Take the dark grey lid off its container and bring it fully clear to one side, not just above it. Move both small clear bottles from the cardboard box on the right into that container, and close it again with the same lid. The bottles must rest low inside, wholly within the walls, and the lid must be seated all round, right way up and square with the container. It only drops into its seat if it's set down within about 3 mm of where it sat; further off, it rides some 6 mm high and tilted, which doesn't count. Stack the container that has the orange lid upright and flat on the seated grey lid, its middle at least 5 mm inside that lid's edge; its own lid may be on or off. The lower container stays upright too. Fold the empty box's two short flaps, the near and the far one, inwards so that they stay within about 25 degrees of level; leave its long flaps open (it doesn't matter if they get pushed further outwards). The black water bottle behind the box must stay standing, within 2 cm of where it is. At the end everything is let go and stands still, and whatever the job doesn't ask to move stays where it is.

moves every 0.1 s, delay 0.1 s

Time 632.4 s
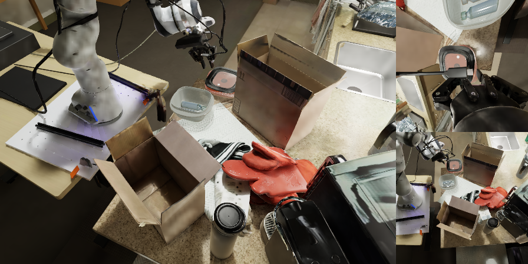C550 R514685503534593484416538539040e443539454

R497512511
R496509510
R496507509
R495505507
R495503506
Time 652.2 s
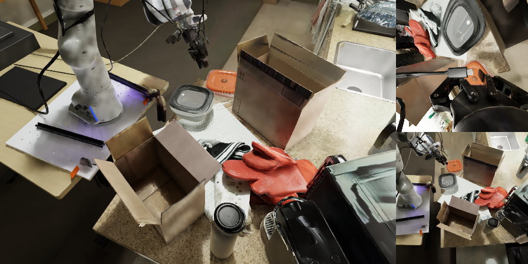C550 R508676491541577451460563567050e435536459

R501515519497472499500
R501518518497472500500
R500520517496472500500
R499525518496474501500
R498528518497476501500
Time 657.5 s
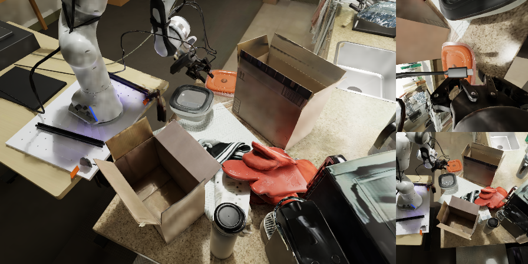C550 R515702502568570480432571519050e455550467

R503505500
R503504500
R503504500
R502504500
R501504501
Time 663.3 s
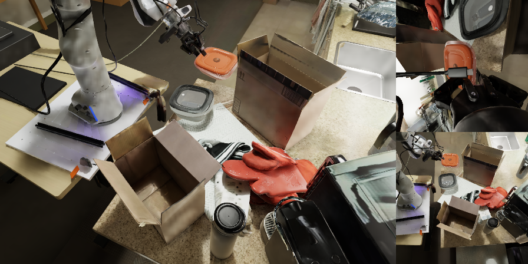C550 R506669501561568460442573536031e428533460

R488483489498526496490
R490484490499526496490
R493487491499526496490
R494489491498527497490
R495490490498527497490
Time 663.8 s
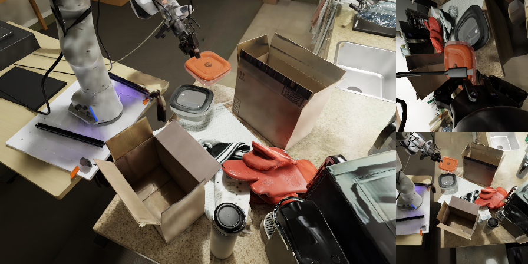C550 R499667494546567443457574552031e428534461

R496491490498527498490
R499492489498527498490
R501493487498528498490
R502494486498528499490
R502494486498528499490
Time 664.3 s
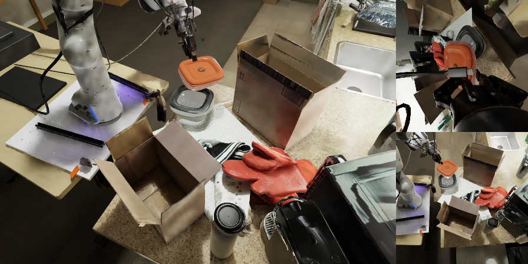C550 R496667487526567430476574562031e433536463

R502496485498528499490
R502496484498528499490
R503498484498526499490
R504498486497523500490
R504497490497520500490
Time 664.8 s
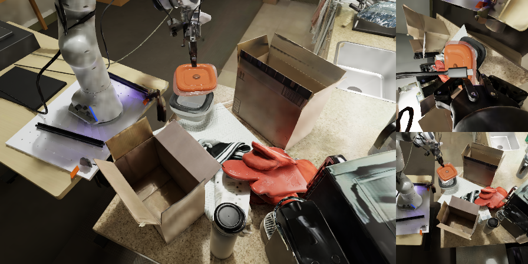C550 R496668479503567426497574567031e439538462

R503495496497514500490
R502495498497512500490
R502494499497512500490
R502493497497512500490
R503493496497512500490
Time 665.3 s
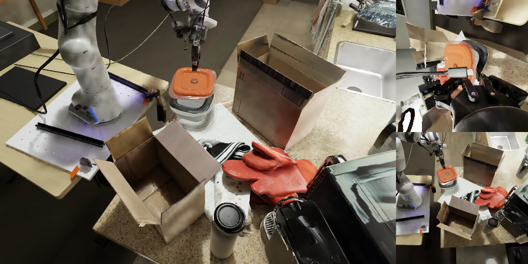C550 R497670475491567427508574567031e443540462

R503494495497512500490
R502493497497510500490
R501493500497508500490
R501492503497505500490
R501491505497504501490
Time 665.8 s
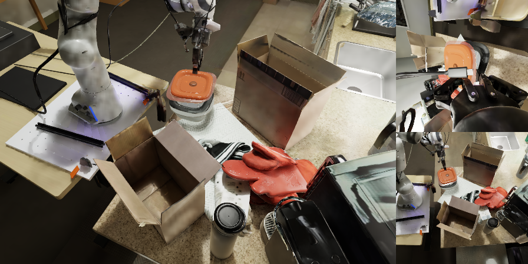C550 R497671472484568428514574566031e445541461

R500490505497503501490
R501490505497503501490
R501491504497502500490
R500494504
R500497502
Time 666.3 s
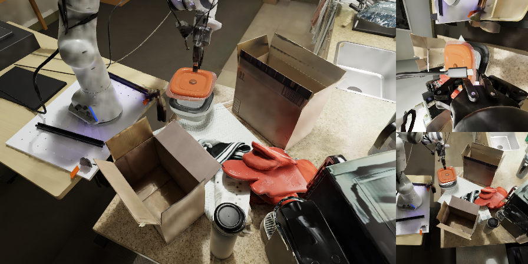C550 R498669473482566427516575564031e446542461

hold
hold
hold
hold
hold
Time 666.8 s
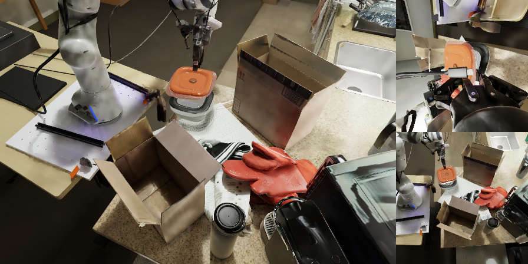C550 R498669473482565427516576563031e446543462

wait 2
R500506500500500501490
R501512500
R502517501499500502490
R503521501
R505518502499499501490
R505515502
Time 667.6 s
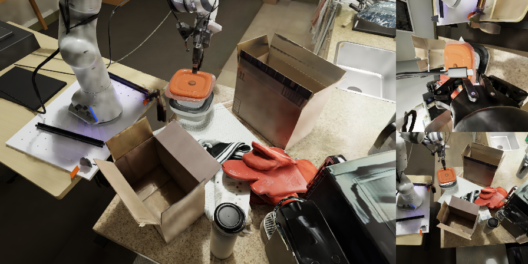C550 R497672473480564426515577563031e449544463

R506513501
R507511501
R507510500
R507511500
R507511500
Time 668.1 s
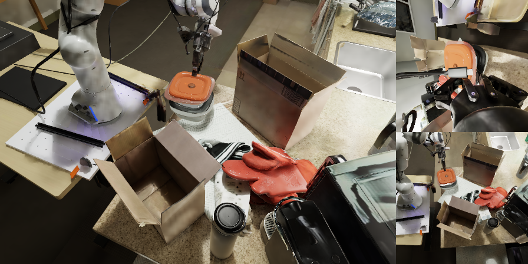C550 R496676473478563426514577562031e451547464

R508512500
R508513500
R508511501
R507509501
R507507501
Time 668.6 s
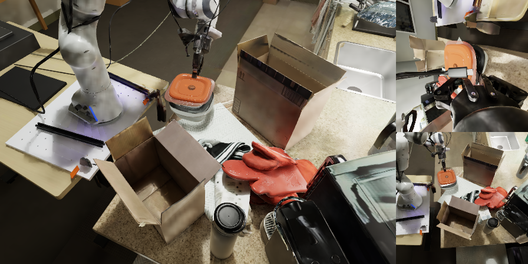C550 R496678473478563425514578561031e453548465

R507506501
R508505501
R508505501
R506504500
R503503500
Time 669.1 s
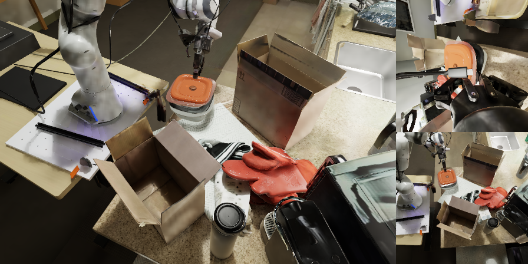C550 R498679473480564426514577562031e453548465

R501502500
hold
hold
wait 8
R499501500500500501518
R499501500500500501518
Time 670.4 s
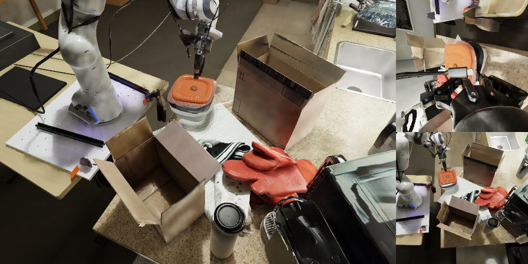C550 R499679473481564425514577562031e453549465

R499501500500500501518
R499500499500500501513
R499498499
R500497499
R500496499
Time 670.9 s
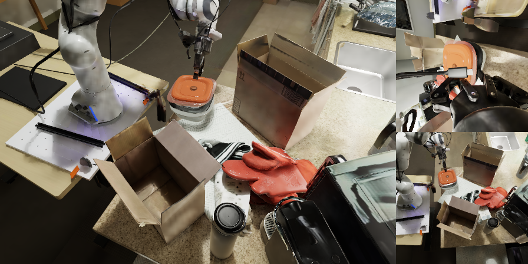C550 R498680474481564426514577563049e454549465

R500496499
R500496499
R500496499
R500496499
R500496500
R502490506
R503484513
R504476518
R502471522
R499459520506501500500
R498449515511501499500
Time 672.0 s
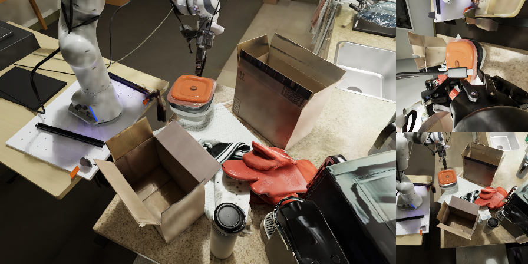C550 R501674477482565426514576563049e451547465

R493440503516502497500
R489436492518503496500
R479453476517504495500
R472472465514505494500
R466489459512506494500
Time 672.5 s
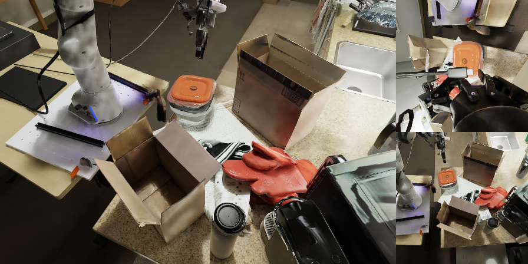C550 R500654477482577439520564574049e434535457

R472499469508505496500
R473502469508505496500
R474502469508506496500
R472502464509507496500
R478501472508505497500
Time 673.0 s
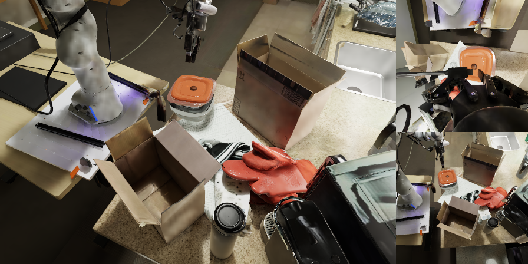C550 R491652464482583447528556578049e416529451

R478500471508505496500
R477499470508506495500
R474500465509507495500
R479500473508505495500
R479499471508505495500
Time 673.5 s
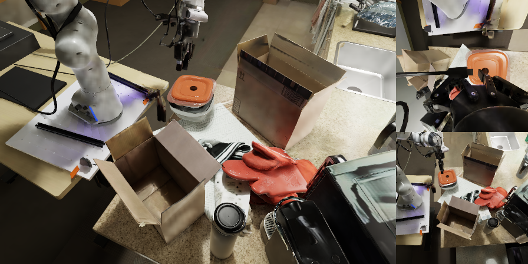C550 R484651452481587454536550579049e402528446

R477499470508506494500
R475499465509507494500
R481499473508505495500
R480499472508505495500
R479499471508506494500
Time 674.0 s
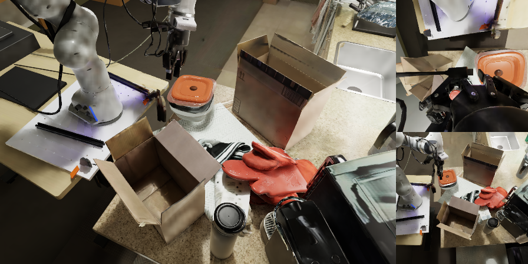C550 R476651439481591462543542580049e386530443

R477499466509507494500
R482499474507505495500
R482499472507505494500
R481499470507505494500
R478499463508506493500
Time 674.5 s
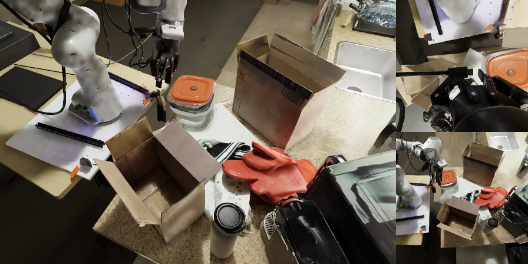C550 R468650428482594471551534579049e372534442

R484499470506505494500
R483498468505505493500
R482498466505505494500
R479498460505506494500e465524512
R483498468504505495500e473519509
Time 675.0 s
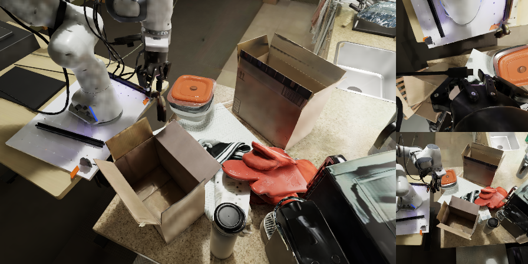C550 R461650417485597481558524578049e360541444

R482498468504506495500
R480497466505506495500
R476497459506507496500
R480498467504505497500
R480498465504506497500
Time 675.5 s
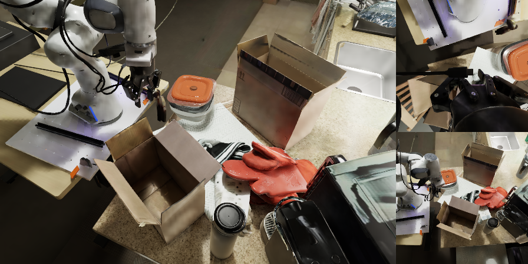C550 R454650405490599489565515575049e352546448

R479499463504506496500
R478500459504507496500
R483499464503506496500
R487498466502506496500
R490498468501505496500e503497500
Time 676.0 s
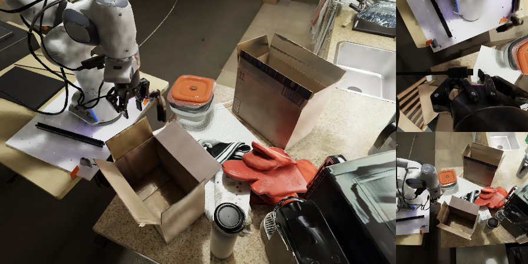C550 R447650394494600496570507571049e350549453

R491498469501505497500e504496497
R491499472501504498500
R492499475501504499500
R493500476500503499500
R493500477500503500500
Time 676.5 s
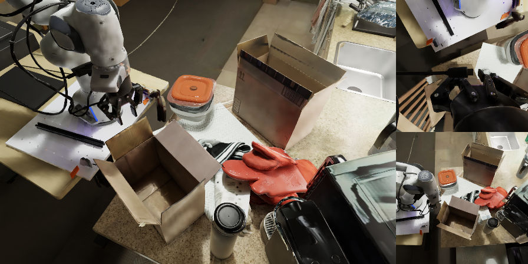C550 R444650388499600499573501568049e349549453

R493501478
R493501478500503500500
R493501478499503500500
R493501480
R494500483e505494494
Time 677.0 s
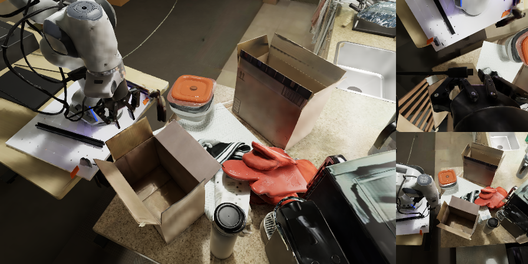C550 R443650384501600501574499567049e350549453

R495500486e505495494
R497500487
R498499489
R499499489
R499499491
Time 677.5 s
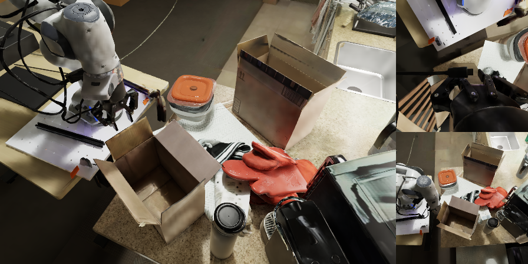C550 R442650382501600500575499566049e350549452

R500500493
R500500496
hold
hold
hold
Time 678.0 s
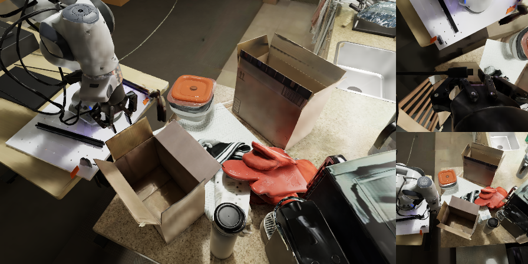C550 R442650380500600499575500566049e351547452

hold
hold
hold
R509501492
R517502483
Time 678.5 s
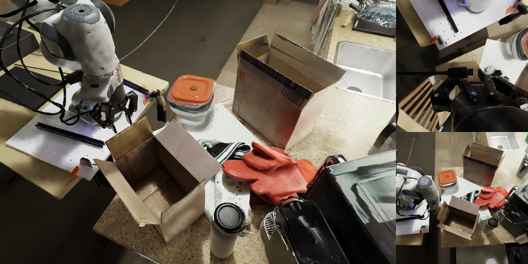C550 R442650380500600499575500566049e352546450

R523504474
R525507469
R525510467501500503500
R524513468501501503500
R517511476502501503500
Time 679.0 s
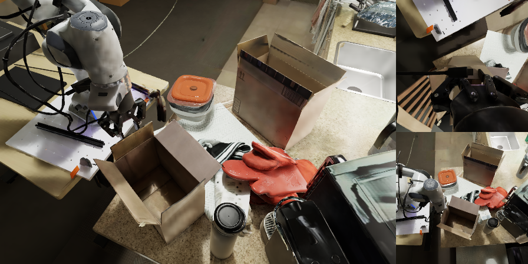C550 R450651371502600498575499566049e360540441

R514513480502501503500
R512514484
R510513488
R507513492
R504513495
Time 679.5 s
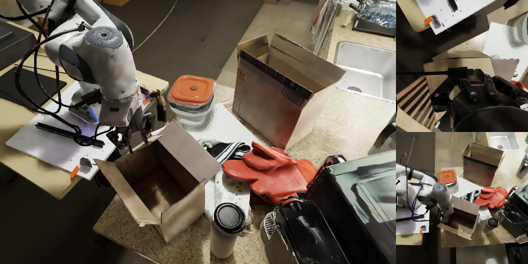C550 R455656365500600498576501565049e372534432

R502513498
R501512500
R501510501
R501510502
R501511503502498499500
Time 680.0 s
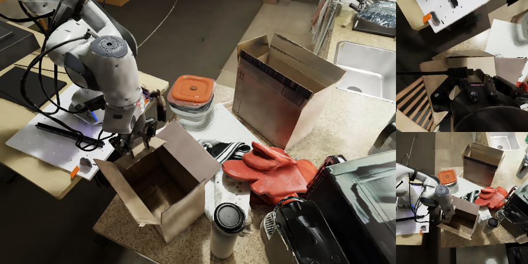C550 R456659363499600498577502564049e378533430

R500511504502498499500
R500509505502498499500
R500507506502498498500
R500505506503498498500
R500504506503498498500
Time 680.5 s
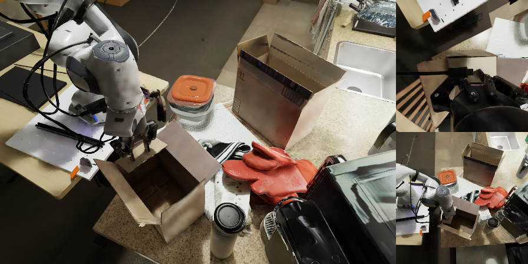C550 R456662362498600498576503564049e380532429

R500503506503499498500
R501503506502499498500
R501502506
R500502504
R499501503
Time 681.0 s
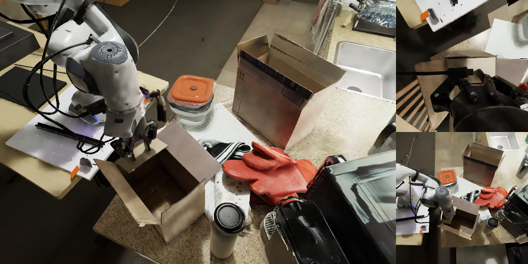C550 R456662363500600499576501565049e380532429

R499501503
R498501502
R498501502
R498501502
R498501502
R498501502
R504484496500500501460
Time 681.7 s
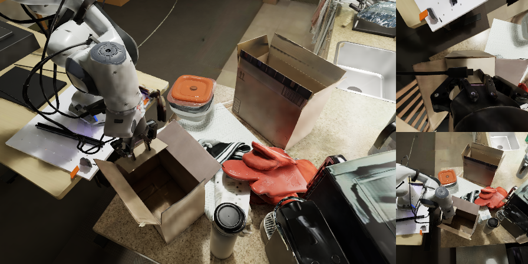C550 R456662363501600499576500565049e380532429

R509468489500500501460
R520456476500500501460
R529449464500500501463
R533454460501500502471
R533463460501499503481
